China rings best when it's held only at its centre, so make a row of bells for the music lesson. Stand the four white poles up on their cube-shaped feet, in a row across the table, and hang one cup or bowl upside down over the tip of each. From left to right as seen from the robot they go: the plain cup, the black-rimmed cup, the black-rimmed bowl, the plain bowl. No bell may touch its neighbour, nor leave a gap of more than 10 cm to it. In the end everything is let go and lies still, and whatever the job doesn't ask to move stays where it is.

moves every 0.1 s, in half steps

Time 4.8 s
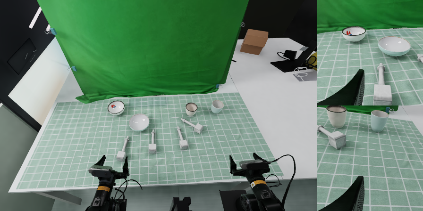C550 R593681319503537593598483504100 L446676317508523597600499492100

L502502506484500501490
L502502510470502505490
L501500518458502506484
L503502522456502506488
L501506528454502506483
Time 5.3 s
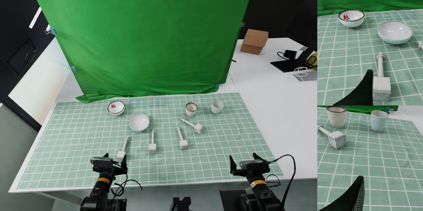C550 R593681319503537593598483504100 L446676320508545589600499491077

L501510530454502506488
L500512534452502506482
L498512538454502506488
L498516542454502506482
L498520544454502506487
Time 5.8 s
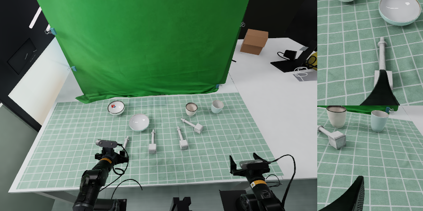C550 R593681319503537593598483504100 L446679327507571570599501489048

L498528548452504506484
L498532550452504506489
L498536548454504504495
L496534542460502504500
L496532534466502504500
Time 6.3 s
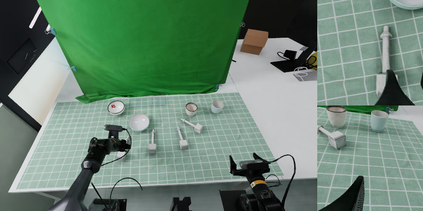C550 R593681319503537593598483504100 L446686337506590543599500487035

L497526526474502503500
L497524520478502503500
L497522516482502501500
L497518514484500501500
L497516512486500501500
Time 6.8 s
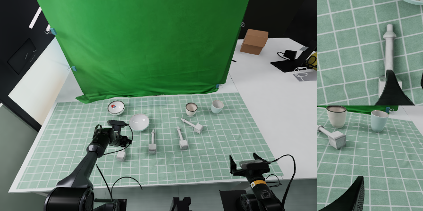C550 R593681319503537593598483504100 L446690342505595532599499486035

L498514510486500501500
L498514510486502501500
L498514508488502501500
L498510504492500502500
L498506500
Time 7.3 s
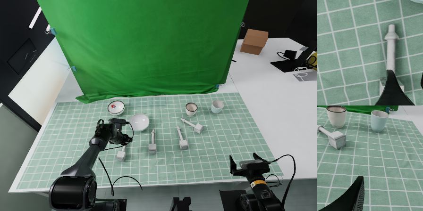C550 R593681319503537593598483504100 L446692344505596526599499485035

L498504500
L498504500
hold
hold
hold
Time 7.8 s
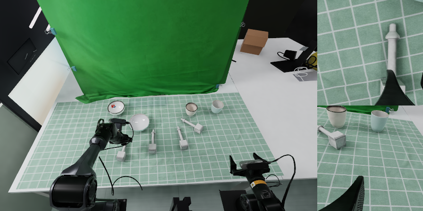C550 R593681319503537593598483504100 L446692344504597525599500485035

hold
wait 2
L502518508486500501500
L501538518474500505500
L503552524466500504500
L505558522464500506500
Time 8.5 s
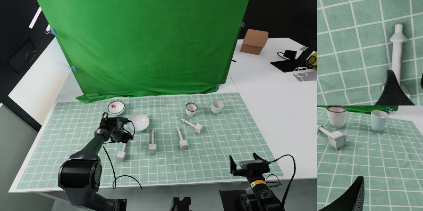C550 R593681319503537593598483504100 L445699347502599511599499486035

L505538512476500503500
L504534508478500503500
L504532506480502503500
L504534506480502503500
L504524502486502501500
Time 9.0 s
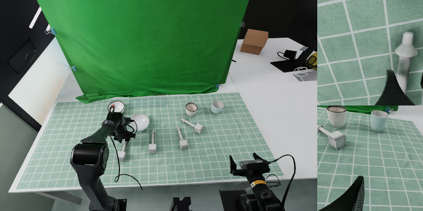C550 R593681319503537593598483504100 L446706350500600497599500486035

L504520500490500502500
L504518500492500502500
L504518500492502502500
L502518498492502502500
L502516498492502502500
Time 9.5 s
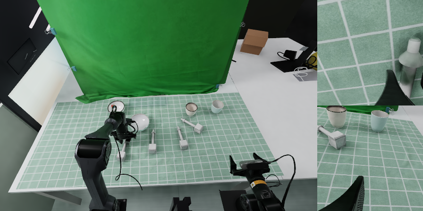C550 R593681319503537593598483504100 L446711350499599490599500486035

L504516498494502502500
L504514498494502500500
L504508498
L504502498
L502500496498502500495
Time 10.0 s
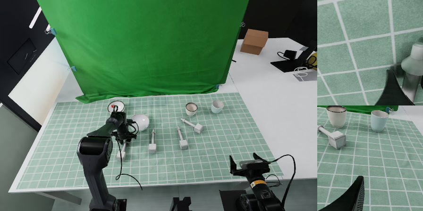C550 R593681319503537593598483504100 L446713350498599487599500486034

L502500496500502500495
L502500496500502500490
L502500498500502500490
L502500498500500500490
L502500498500500500490
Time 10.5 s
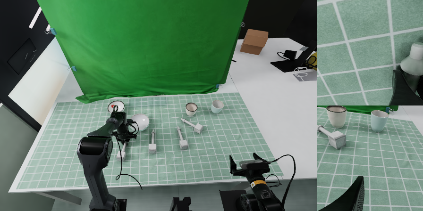C550 R593681319503537593598483504100 L446713350498599487599500486018

L502500498500500500491
L500500498500500500492
L500500498500500500495
L500500498500500500495
L500500498500500500505
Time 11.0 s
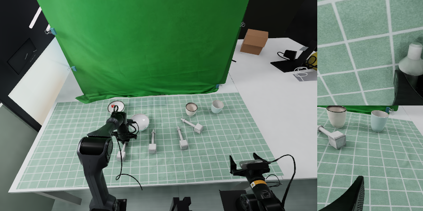C550 R593681319503537593598483504100 L446713350498599487599500486016

hold
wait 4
R485478511488496507488 L502466506516500499500
R471454523475492513488 L505434512530500495500
R458438538467490517482 L510426535542502494500
R450436548467490517488 L513434557546502494500
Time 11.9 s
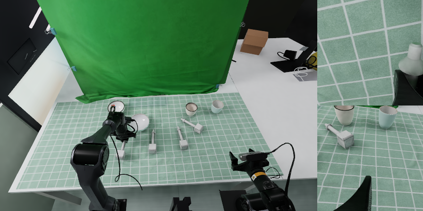C550 R588674323496549587599489511080 L447704352499600501599501486016

R460458538475494513494 L514460551534502496500
R458468540475496511487 L512468555532502497500
R454472548474498509487 L511468563534504498500
R458474546476498505494 L509468560532504497500
R454478550478498505488 L503464566534504500500
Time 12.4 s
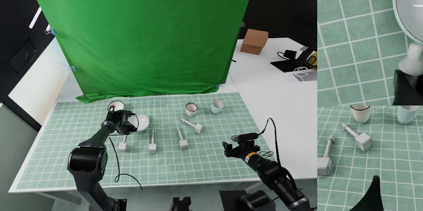C550 R579668331488564576599499516062 L448699362501598522599502484016

R448486554476498503488 L499462570536506502500
R444490553476498503494 L497460570536506504500
R438498553476500503488 L491458574538506504500
R434506551476500503488 L487454575538506506500
R434510549476500503494 L485452575538506506500
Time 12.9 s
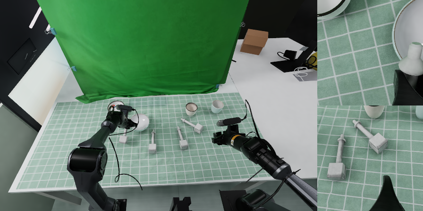C550 R567668342487576563598502518042 L448695373501591541598507481016

R432516547478500499492 L481450573540506508500
R428522545478500499492 L477450573540504508500
R428524543478500499500 L477450571540504508500
R430530539480500497500 L479452565538504506500
R428534535480502497500 L481452561538504504500
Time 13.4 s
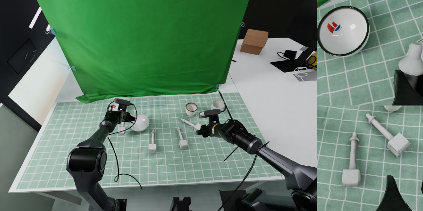C550 R552674351488586550598502520035 L445687385499580561597515481016

R429536531482502497500 L481454555536504504500
R429542527482502497500 L488458551536502502500
R431546523482502497500 L492458548536500500500
R433548519482502495500 L496458546536500498500
R433550515484502495500 L498460544536498494500
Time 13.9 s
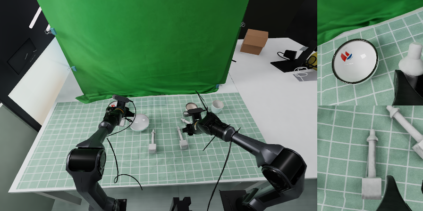C550 R538684355491591539598501520035 L444680393500564576596521482016

R431552513484504495500 L502462544537498490500
R433554511486504493500 L504464542535498488500
R458534506490504496500 L510464548539498484500
R480516503494502498500 L516464555543498482500
R494502502 L519472563547500478500
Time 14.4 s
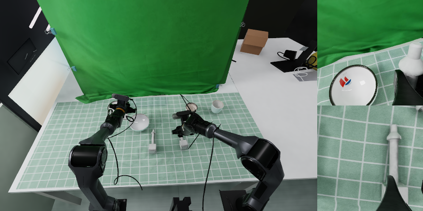C550 R529692356494594533598499520035 L447676401505545589598516487016

R498498504 L519478569547498476500
L521496573547498474500
L521506575547496474500
L513494557537496482500
L506494548533496485500
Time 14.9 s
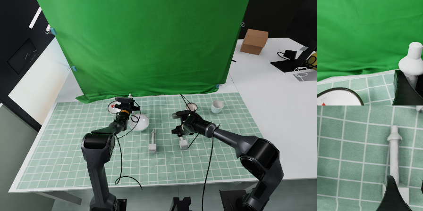C550 R528692357494594533598499519035 L451681412508524597599506490016

L502496542529496487500
L500502540527496487500
L500502534523496489500
L499498526518498493500
L499494520516498495500
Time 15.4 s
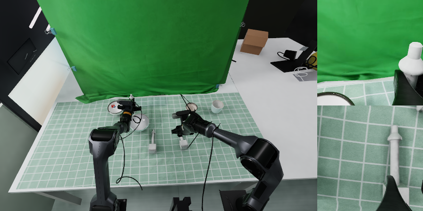C550 R528692357494594532598499519035 L452687417508513599600502492016

L497492514512498495500
L497492512512498495500
L497498512510498496500
L497502512508498496500
L498506510506498496500
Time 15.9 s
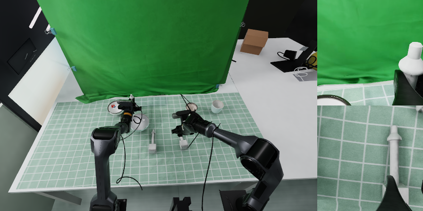C550 R528692357495594532598499519035 L452687418508508599600501492016

L498506510
L498504508
L498506508
L496506506
L498504506
L496504506
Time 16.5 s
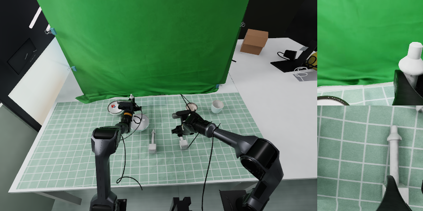C550 R528692357495594532598499519035 L452687419508506600600501492016

L498506506
L498504504
L498504502
L500504500
hold
L500504500
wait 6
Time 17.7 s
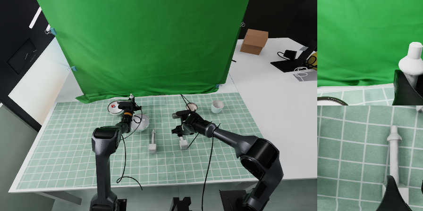C550 R528692357495594532598499519035 L452687420507505600600500493016

L500504500498500500530
L498504500498500500530
L500498500500500500519
L500482500
L500480500
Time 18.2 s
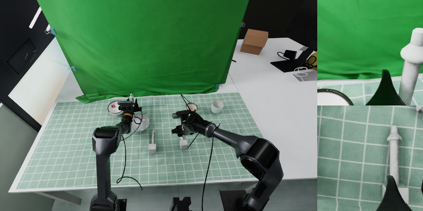C550 R528692357495594532598499519035 L452690419507509599600500493045

L500482500
L500482500
L500484500
L500488500
L500494500
hold
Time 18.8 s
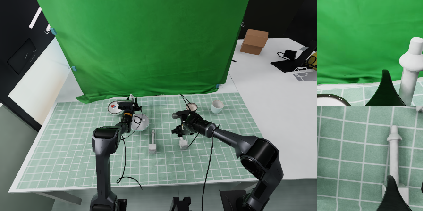C550 R528692357495594532598499519035 L452688419507507600600500493045

hold
hold
R497524518492502500500 L499488486490500502500
R496546536482502497500 L497476474482500501500
R496554540478502495500 L497476470478500501500
R499556530478500495500 L497480468474500501500
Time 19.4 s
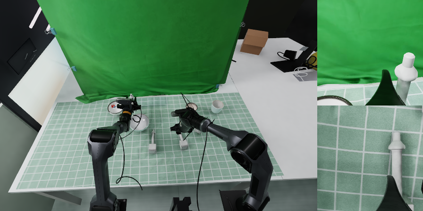C550 R527699362496597524599500516035 L451682416507513599600500493045

R499548522480500497500 L497488468472500503500
R499542518482500497500 L497490470472500503500
R499532514486498497500 L497496476478500501500
R498526506488498497500 L499504484484500501500
R500522502490498498500 L498512492490500502500
